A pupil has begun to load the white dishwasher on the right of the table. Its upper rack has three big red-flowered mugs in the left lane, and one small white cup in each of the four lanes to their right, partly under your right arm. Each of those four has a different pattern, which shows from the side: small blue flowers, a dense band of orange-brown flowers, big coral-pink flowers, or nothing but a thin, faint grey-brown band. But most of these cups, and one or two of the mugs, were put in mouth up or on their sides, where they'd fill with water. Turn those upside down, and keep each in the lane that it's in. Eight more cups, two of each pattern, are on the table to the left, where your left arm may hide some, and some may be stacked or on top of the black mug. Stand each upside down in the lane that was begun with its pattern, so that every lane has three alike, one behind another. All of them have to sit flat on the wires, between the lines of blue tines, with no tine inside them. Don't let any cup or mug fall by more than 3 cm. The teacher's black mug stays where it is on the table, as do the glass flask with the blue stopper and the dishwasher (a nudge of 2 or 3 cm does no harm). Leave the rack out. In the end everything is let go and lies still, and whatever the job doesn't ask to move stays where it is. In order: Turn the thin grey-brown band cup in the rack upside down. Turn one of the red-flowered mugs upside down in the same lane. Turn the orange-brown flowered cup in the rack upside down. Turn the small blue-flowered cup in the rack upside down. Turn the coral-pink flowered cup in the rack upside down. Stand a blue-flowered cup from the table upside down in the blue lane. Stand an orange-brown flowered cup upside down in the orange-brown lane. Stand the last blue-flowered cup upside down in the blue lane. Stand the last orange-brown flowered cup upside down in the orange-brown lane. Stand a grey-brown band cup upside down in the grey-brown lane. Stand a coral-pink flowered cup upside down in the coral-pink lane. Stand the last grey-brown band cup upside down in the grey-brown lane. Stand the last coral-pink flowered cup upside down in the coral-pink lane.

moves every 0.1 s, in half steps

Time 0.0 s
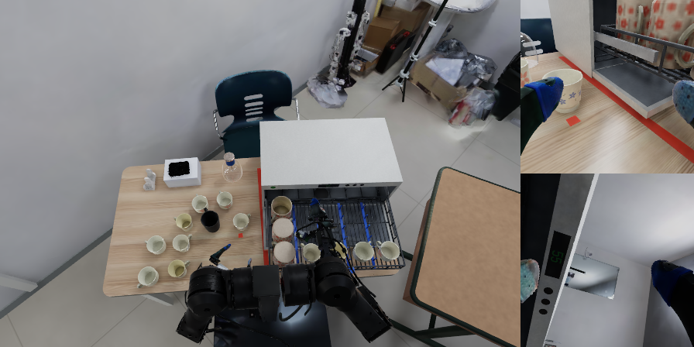C560 R545750362489501599464407496092e573736262 L476787331557485580581500442092e445748263

R526502494494510504500
R553504487486520507500
R585504481479536517500
R604504478476546527500e511472479
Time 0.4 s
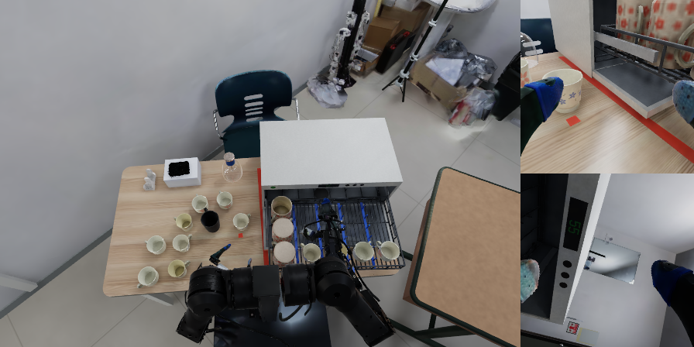C560 R558751360507511599474404512092e573734259 L476787331557485580581500442092e445748263

R616506469476554535500e502478474
R617508461476556537500
R613512453477558541500
R604514446477558543500
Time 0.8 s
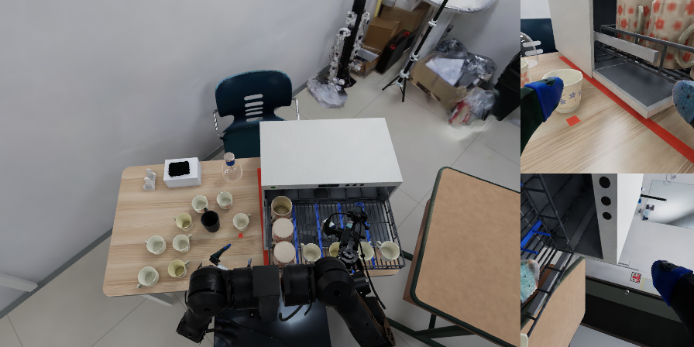C560 R582753352539535585511406533092e570732254 L476787331557485580581500442092e445748263

R590516442479556545500
R578516441481554547500
R564518440481552549500
R552518437481552551500e505514520
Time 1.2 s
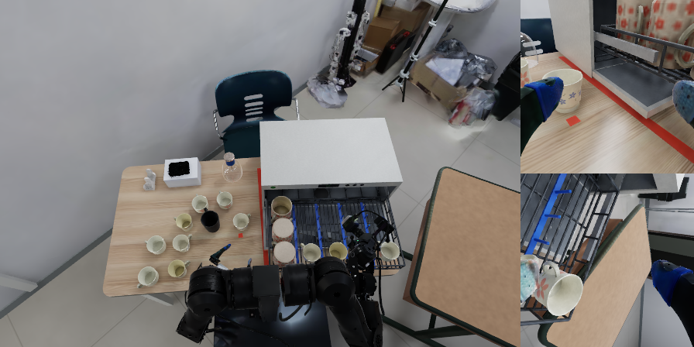C560 R596759339549564560557425534092e565737255 L476787331557485580581500442092e445748263

R534520440479546553500e525500522
R526520442477540551500
R507518448477536553500
R495518452476536557500e549466513
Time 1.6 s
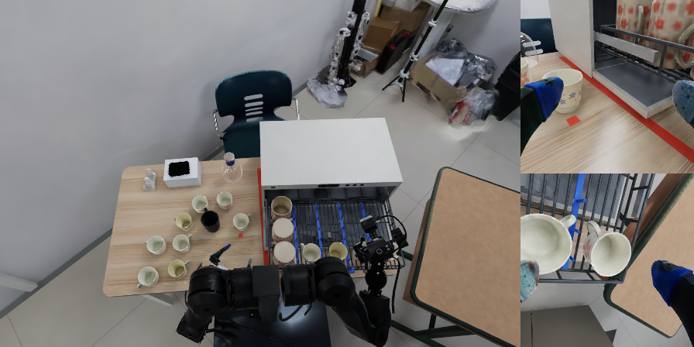C560 R599764328531588535589460522092e570736259 L476787331557485580581500442092e445748263

R478516465479530555500e566432498
R470522464473524550500
R459530479477516541500
R454532495486512533500
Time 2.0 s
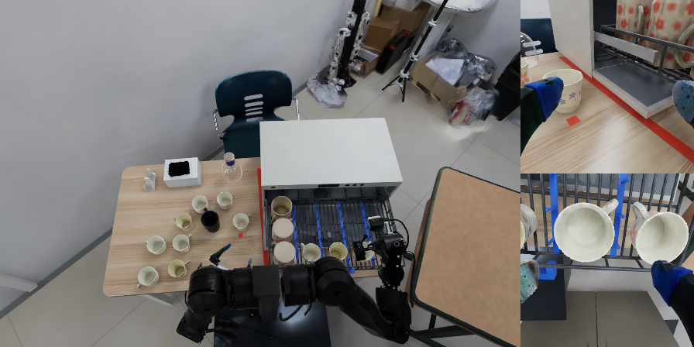C560 R591768323504598520599494510092e580727260 L476787331557485580581500442092e445748263

R468522500493504520500e518476503
R492506501498502506500e514476501
R502500496
R500500496
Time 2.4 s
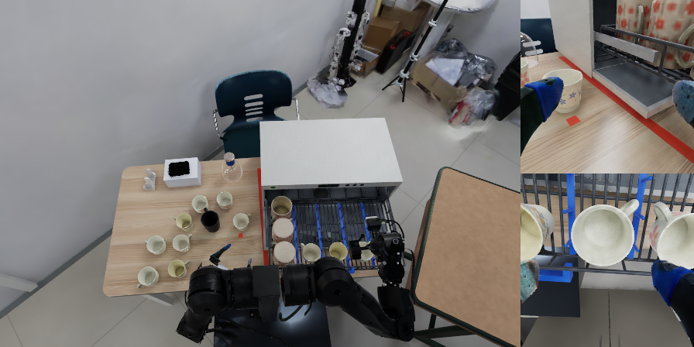C560 R589770324499598519600500508092e581724260 L476787331557485580581500442092e445748263

hold
hold
hold
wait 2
R506516496496492500495
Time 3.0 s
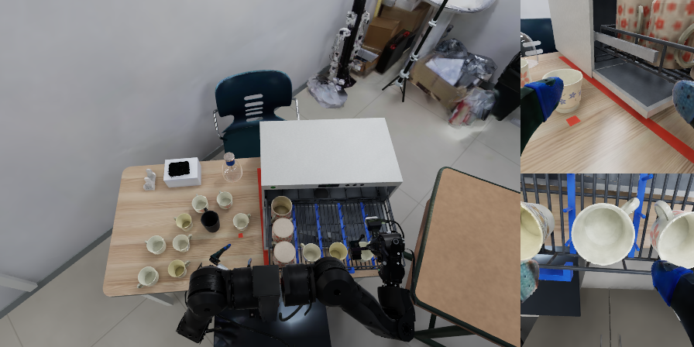C560 R589770323498598518600500509091e582724260 L476787331557485580581500442092e445748263

R514530495494488500500
R506550496494490502500
R498562502496492502500e519474511
R496556508e521474513
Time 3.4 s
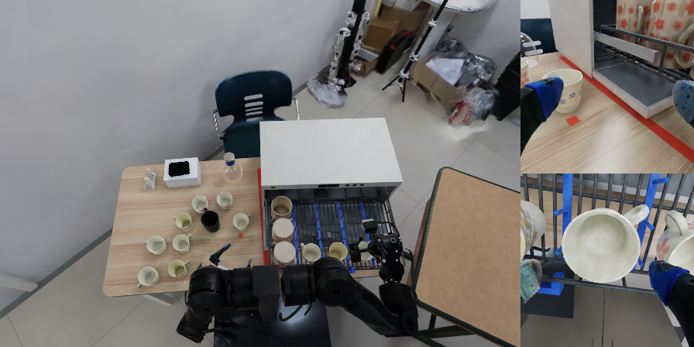C560 R589780324495599516599502516088e584722262 L476787331557485580581500442092e445748263

R504546504500498498500
R503532508
R501518512504502498500
R503506510
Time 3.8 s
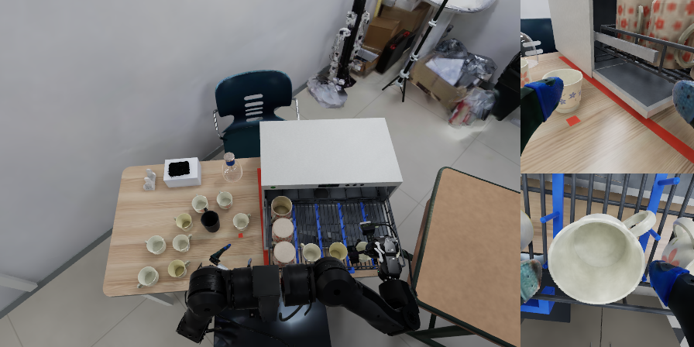C560 R590785325496599516599501516088e585721264 L476787331557485580581500442092e445748263

R502502506
R502500504
R500500504
R500500504
R502500504
hold
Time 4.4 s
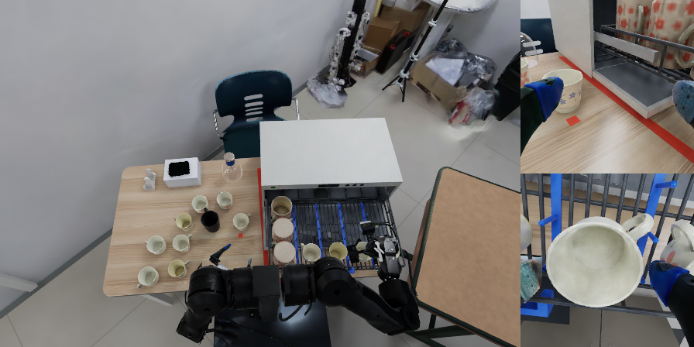C560 R590786325497599517599501516088e585721264 L476787331557485580581500442092e445748263

hold
hold
hold
R500500500500500500460
R500500500500500500460
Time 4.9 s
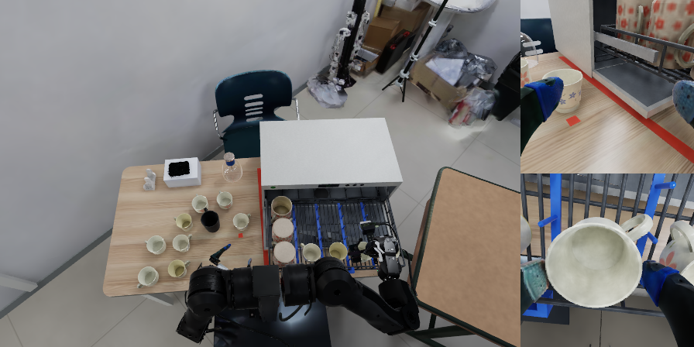C560 R590786325497599517599501516071e585722264 L476787331557485580581500442092e445748263

R500500500500500500460
R500500500500500500460
R500500500500500500460
R500500500500500500460
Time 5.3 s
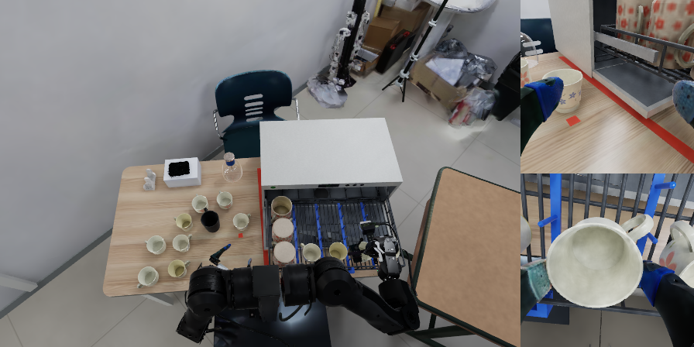C560 R590786325497599517599501516069e585721264 L476787331557485580581500442092e444748262

R502480502502500498490 L502480500500502496500
R504460506 L502460500501504492500
R503438510506498498490 L506432500497504484500
R501428508506498500490 L508418501491506477500
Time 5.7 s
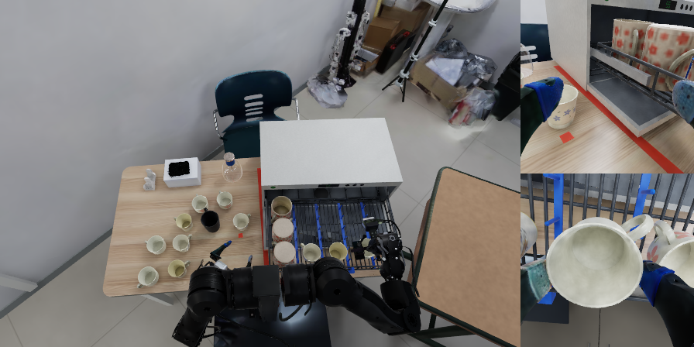C560 R591777327498598520599499515069e585721263 L478777332558480579580492440092e442745258

R474434534526494508490 L518404503486510471500
R444444559545490515490e487504479 L520404505482510469500
R411450577561484520490e476520474 L525400510482510465500
R400448586569480518490 L529402512482512463500
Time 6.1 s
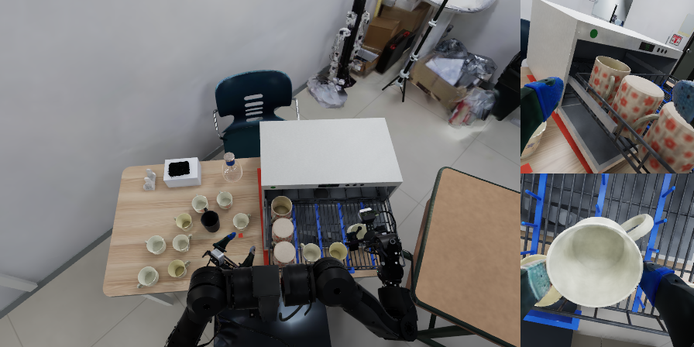C560 R580766339487585550597502523069e581723259 L482758335558477578570466437092e439740252

R391446583573474519490 L533400518482512461500e468482504
R391438583577472517490 L533402522482512461500e463488516
R391434573575470517490 L543406523482518463500
R390430565573468519490 L540402529484514463500
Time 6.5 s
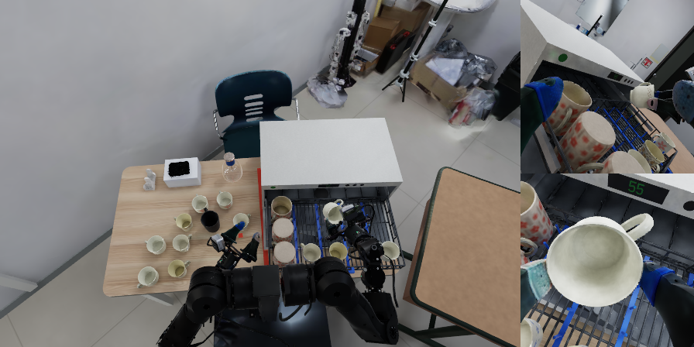C560 R558754355465547581591495542069e574733259 L488741340557473577553440440092e435739254

R390428553573466519490 L542402537484512461500
R393428543571464519490e494528538 L544404541487512459500
R396430532567462520490e511518549 L545418547488510461500
R396432524565458518490 L543430551488508465500
